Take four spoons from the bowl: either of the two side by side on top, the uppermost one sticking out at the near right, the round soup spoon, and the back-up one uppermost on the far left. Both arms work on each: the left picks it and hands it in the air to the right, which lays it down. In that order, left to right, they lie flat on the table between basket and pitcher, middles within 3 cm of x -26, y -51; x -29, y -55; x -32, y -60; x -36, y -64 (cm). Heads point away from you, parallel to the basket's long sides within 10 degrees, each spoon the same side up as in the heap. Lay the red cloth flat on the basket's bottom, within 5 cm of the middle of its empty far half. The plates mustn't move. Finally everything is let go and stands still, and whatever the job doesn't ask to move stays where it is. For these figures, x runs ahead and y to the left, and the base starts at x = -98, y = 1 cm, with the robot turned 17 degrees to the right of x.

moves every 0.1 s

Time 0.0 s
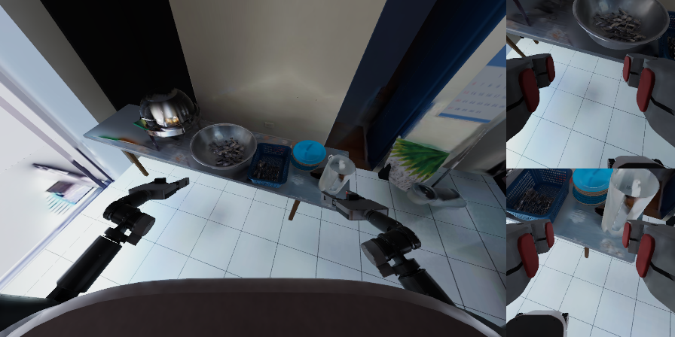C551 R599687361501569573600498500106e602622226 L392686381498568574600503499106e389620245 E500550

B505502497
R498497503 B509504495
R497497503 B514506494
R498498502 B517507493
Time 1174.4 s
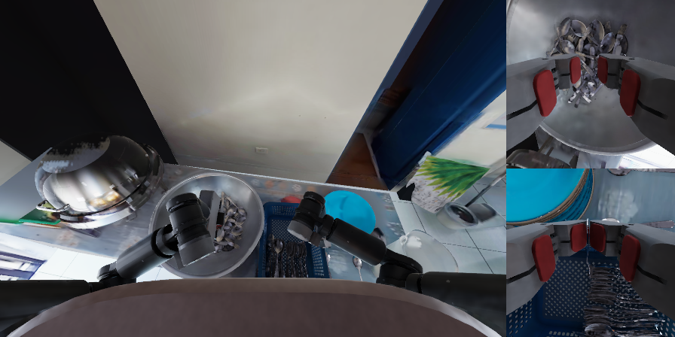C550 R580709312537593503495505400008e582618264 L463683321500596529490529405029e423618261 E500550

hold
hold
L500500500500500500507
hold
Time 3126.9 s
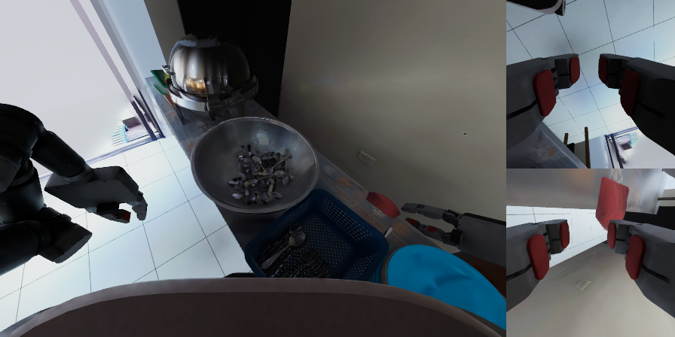C550 R661669329453558567467418548063e659580247 L397640313490599507403492478034e380587287 E500550

hold
hold
L500500500500500500505
L500500500500500500506
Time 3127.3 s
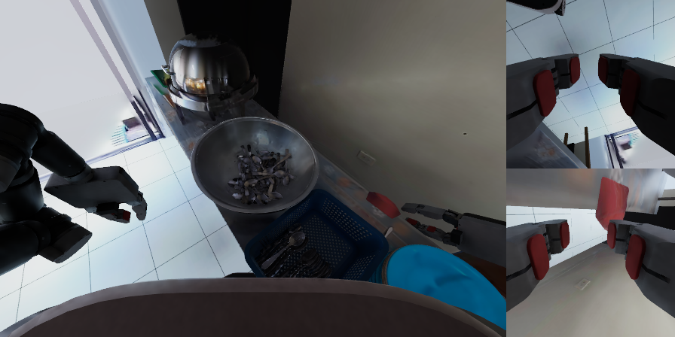C550 R661669329453558567467418548062e659580247 L397640313490599507403492478033e380587287 E500550

hold
hold
L500501500500500500509
hold
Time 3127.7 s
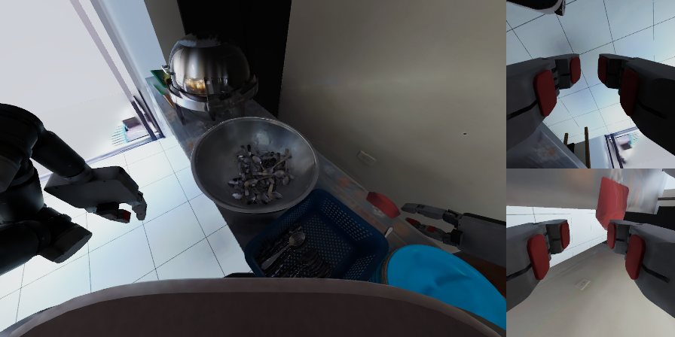C550 R661669329453558567467418548060e659580247 L397640313490599507403492478028e380587287 E500550

hold
L500500500500500500506
L500501500500500500505
hold
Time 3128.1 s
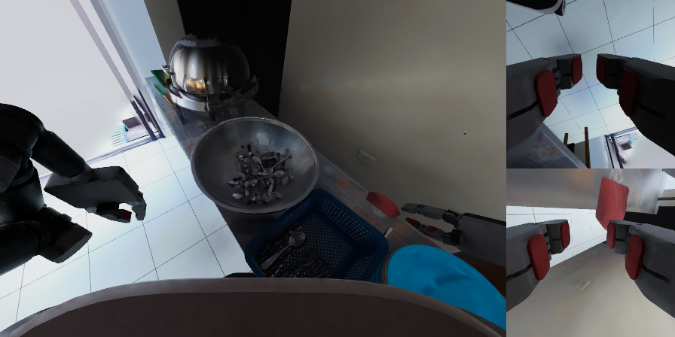C550 R661669329453558567467418548059e659580247 L397640313490599507403491478027e380587287 E500550

hold
L500500500500500500506
hold
hold
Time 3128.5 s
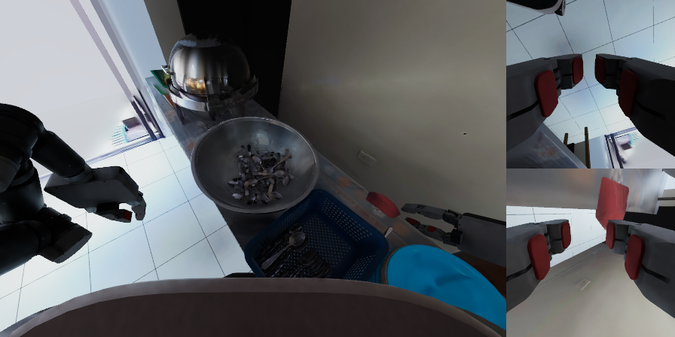C550 R661669329453558567467418548059e659580247 L397640313490599507403491478024e380587287 E500550

L500501500500500500506
hold
hold
L500500500500500500506
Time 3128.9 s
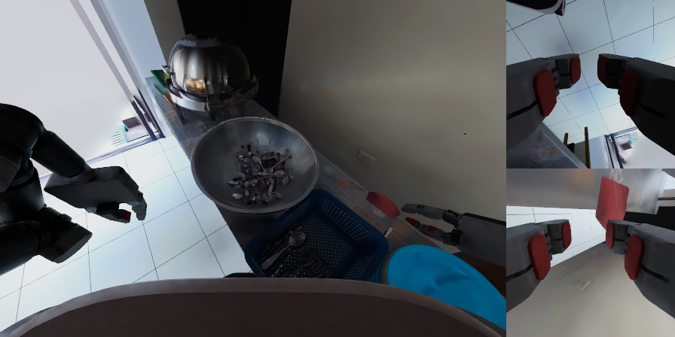C550 R661669329453558567467418548060e659580247 L397640313490599507403491478032e380587287 E500550

L500500500500500500506
hold
hold
L500501500500500500508
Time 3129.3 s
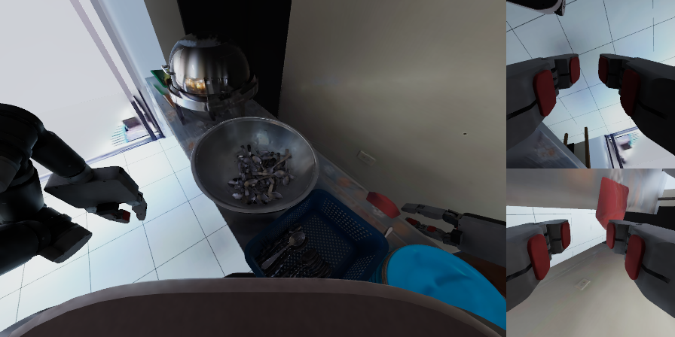C550 R661669329453558567467418548061e659580247 L397640313490599507403491478033e380587287 E500550

hold
hold
L500501500500500500506
hold
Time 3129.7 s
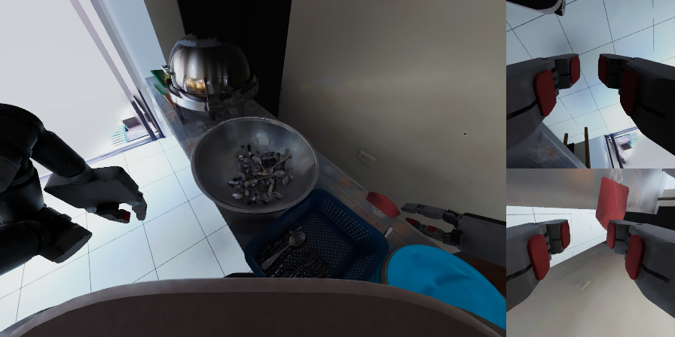C550 R661669329453558567467418548062e659580247 L397640313490599507403491478029e380587287 E500550

hold
L500500500500500500505
L500500501500500500506
hold
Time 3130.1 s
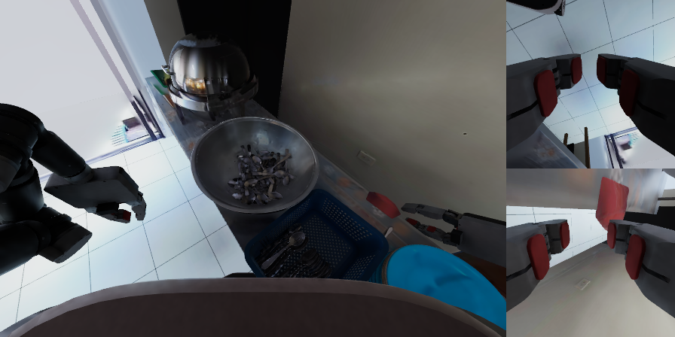C550 R661669329453558567467418548062e659580247 L396640313490599507403491478026e380587287 E500550

hold
L500501500500501500507
hold
hold
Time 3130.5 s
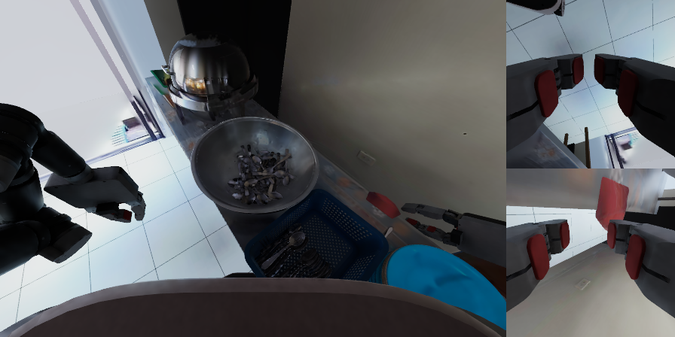C550 R661669329453558567467418548062e659580247 L396640313490599507403491479028e380587287 E500550

L500500500500500500507
hold
hold
L500501500500500500506
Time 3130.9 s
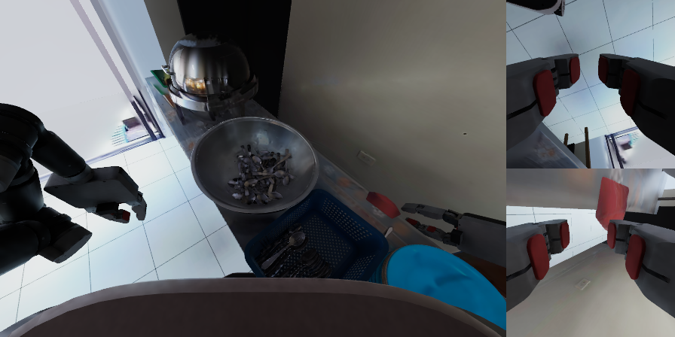C550 R661669329453558567467418548061e659580247 L396640313490599507403491479033e380587287 E500550

hold
hold
R496500504 L500501500500500500506
R491500508 L500501500500500500505
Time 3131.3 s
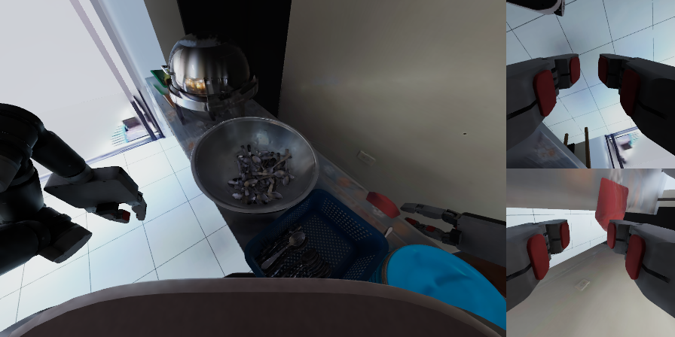C550 R659669330452558566467418547060e659580247 L396640313490599507403491479031e379587287 E500550

R491500509
R491500508e494493501 Le493492490
R489497509 L499498499500500500509
R491499507e494501495 Le499497494
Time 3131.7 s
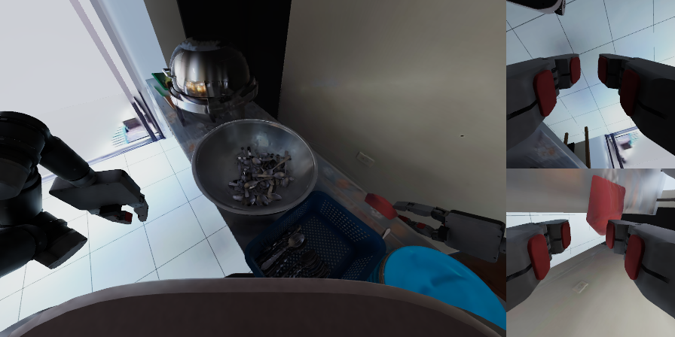C551 R657674333453557567468418547059e658585246 L397645314490599507403491479028e378590287 E500550

R490497508 Le502500497
R491499510 L502504501500500500505
R492500506500499499500 L500504501
R493500505 L500503500
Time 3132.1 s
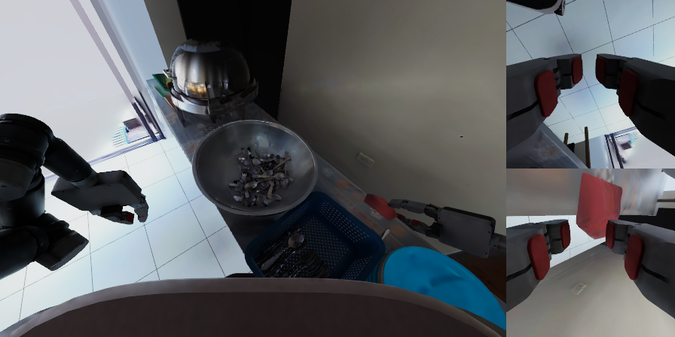C550 R655674338452558566466418547061e658589242 L398645312490599507403491478026e380590284 E500550

R494500507 L500502500500500500505
R494500507 L500501500500500500507
R495499506
R495499505e500502494
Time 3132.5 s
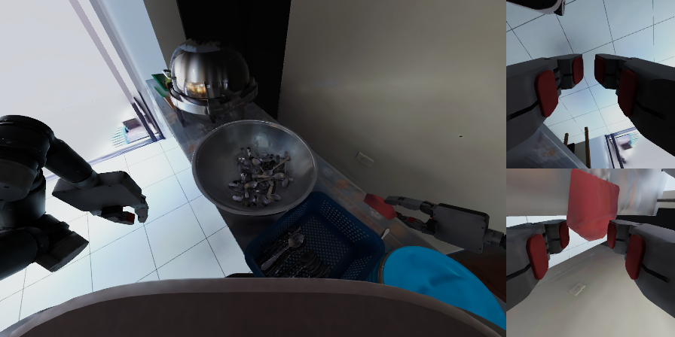C550 R653674341452558566466418547062e657590242 L398646312490599507403491478023e380590284 E500550

R495500505 L500499500500500500508
R496500504
R497499504
R496499504 L500500500500500500506
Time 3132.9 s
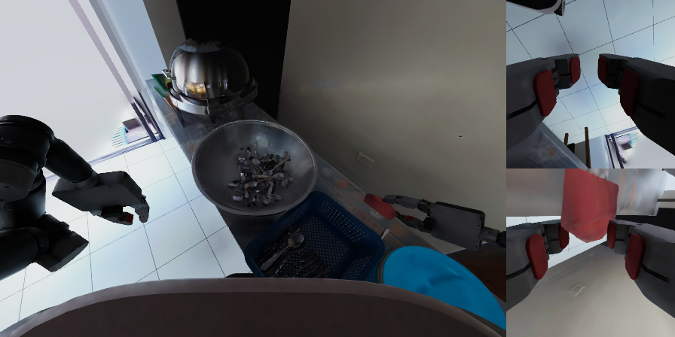C550 R651674343452558566466418547060e657590242 L398646312490599507403491478033e380590284 E500550

R496499503
R498499502
R498500502 L500499500500500500505
R497499503 L500499500500500500507
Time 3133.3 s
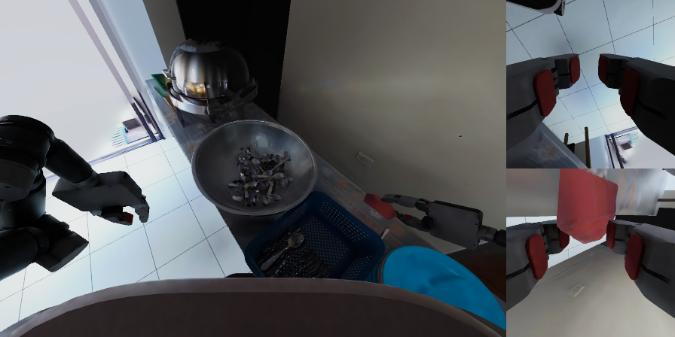C550 R651674344452558566465419547060e657591242 L398646312490599507403491478034e380590284 E500550

R497499503
R497499502
R498500502 L500500500500500500508
R498500502
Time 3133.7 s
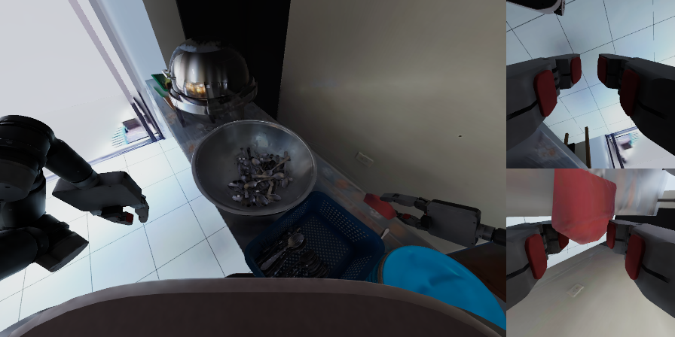C550 R650674345452558566465419546061e657591242 L398646312489599507403491478026e380590284 E500550

R497499502
R497499502 L500499500500500500508
R498500502
R498500502
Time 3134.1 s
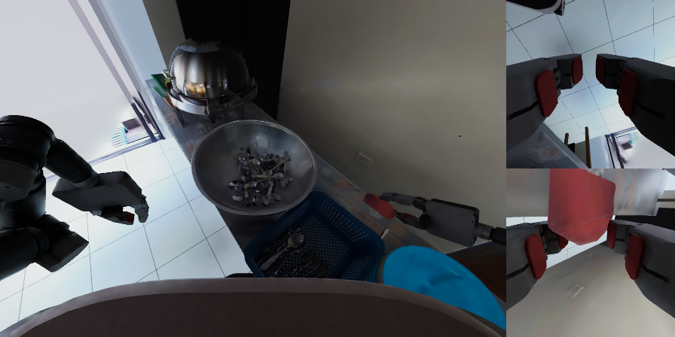C550 R649674346452558566465419546061e657591242 L398646312490599507403491478025e380590284 E500550

R497499503 L500499499500500500505
R497499503 L500499499500500500507
R497499502
R498499502
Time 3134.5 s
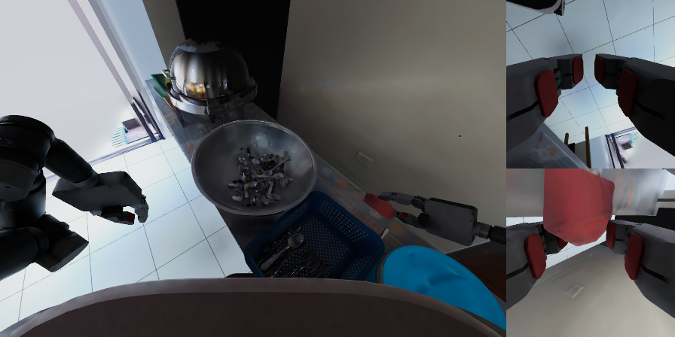C550 R648674347452558566465419546061e657591242 L398646312490599507403491478028e380590284 E500550

L500500500500500500509
hold
hold
L499499499500500500505
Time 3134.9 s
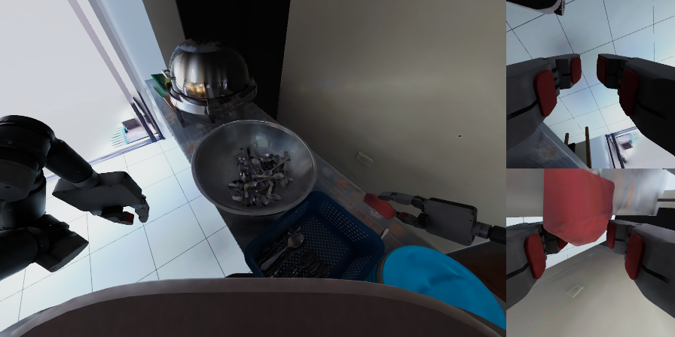C550 R648674347452558566465419546061e657591242 L398646312489599507403491478029e380590284 E500550

L499499499500499500506
hold
hold
L500499500500500500508
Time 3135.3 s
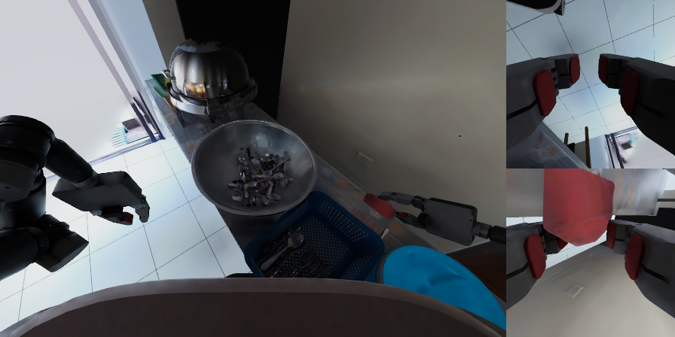C550 R648674347452558566465419546061e657591242 L398646312489599507403491478032e380590284 E500550

hold
hold
L500500499500500500508
hold
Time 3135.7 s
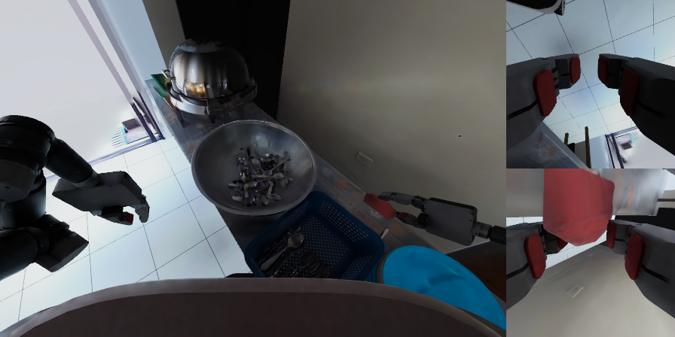C550 R648674347452558566465419546061e657591242 L398646312489599507403491478028e380590284 E500550

hold
L499499500500500500507
hold
hold
